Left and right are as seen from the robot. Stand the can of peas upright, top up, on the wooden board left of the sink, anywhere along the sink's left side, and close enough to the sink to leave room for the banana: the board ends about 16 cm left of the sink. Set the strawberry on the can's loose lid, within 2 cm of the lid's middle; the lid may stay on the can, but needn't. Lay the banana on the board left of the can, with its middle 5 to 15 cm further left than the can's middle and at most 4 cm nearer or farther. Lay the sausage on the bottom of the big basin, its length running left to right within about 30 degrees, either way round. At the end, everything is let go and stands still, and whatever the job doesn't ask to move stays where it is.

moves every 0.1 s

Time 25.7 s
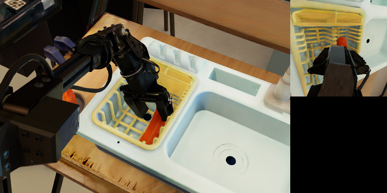C553 R504634340540589478422546542046

R498503500
R499502500
hold
R499502500
hold
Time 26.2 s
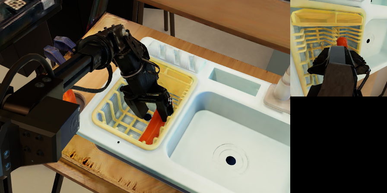C553 R504634340540589477422546542046

hold
hold
hold
hold
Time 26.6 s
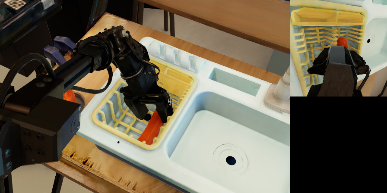C553 R504635340539589477422546542046

R500499500501500499460
R499499500501499499460
R499499500500499500469
R499499500500500500477
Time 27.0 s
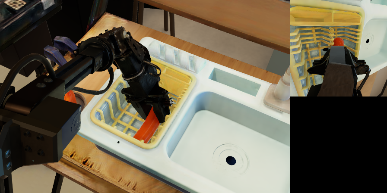C553 R505635340541588477422547542024

R500500500500500500477
R500499500500500500477
R496493502
R493485504
R487469509499497501490
R481453512499494503490
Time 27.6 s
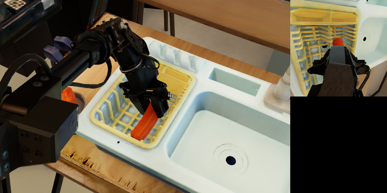C553 R503629341540588474421548540024

R487451510498485507490
R497455506496478510490
R520471495495473511490
R537487486494469513490
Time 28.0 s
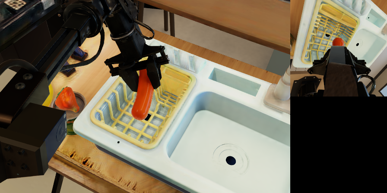C553 R500615343535591479407537505024

R553498478492464515490
R558504474492458516490
R558511472493458515490
R558517471494458514490
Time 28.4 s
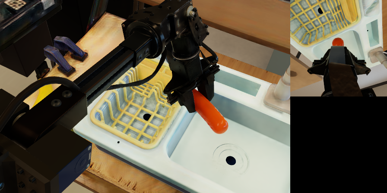C553 R523617333523596488426509434024

R545534477496464512490
R535549482497472509490
R518546488497486506490
R507539493498499503490
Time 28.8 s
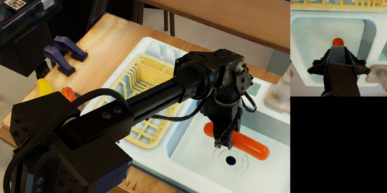C553 R535633327517598490453500412024

R502526498
R500517499
R500508499
R500503499
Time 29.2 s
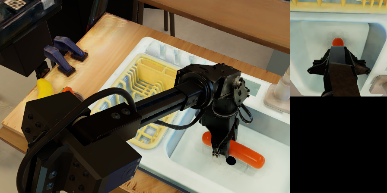C553 R535639327516598490453499412024

hold
hold
hold
R501500500501500500528
R500500500500500500528
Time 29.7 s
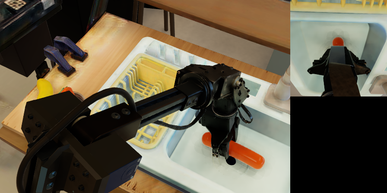C553 R535639327517598490453499412037

R498494501500500500522
R498486501500500500505
R495469502
R494454503
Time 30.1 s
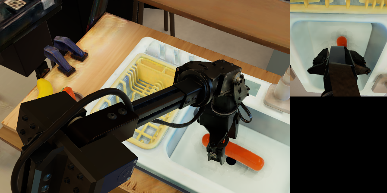C553 R533634325514598487452495413050

R497446501503500498500
R497446498503499498500
R498459496
R500471496
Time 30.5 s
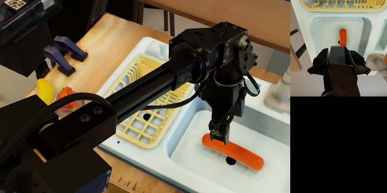C553 R531617325515598488452497413050

R501485497
R501492500
R500495501
R501495500
R501495500
R500495501
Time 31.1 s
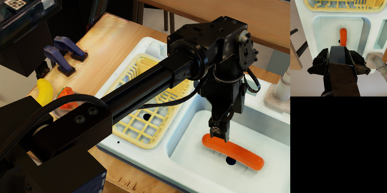C553 R531615325515598489452498412050

R501496501
R501497500
hold
hold
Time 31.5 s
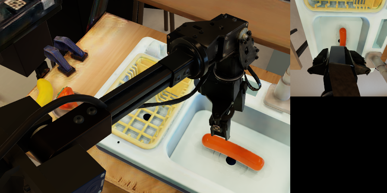C553 R531614325516598490452498412050

hold
hold
hold
hold
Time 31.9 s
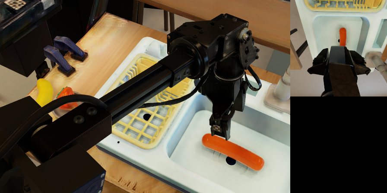C553 R531614325516598490452498412050

hold
hold
hold
hold
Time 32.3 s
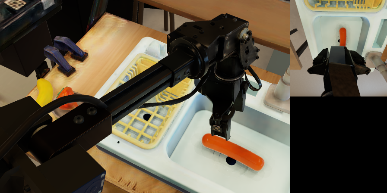C553 R531614325516598490452498412050

hold
hold
hold
hold
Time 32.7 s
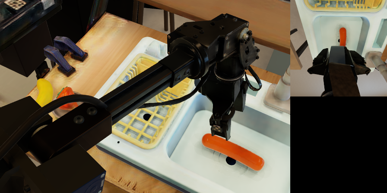C553 R531614325516598490452498412050

done
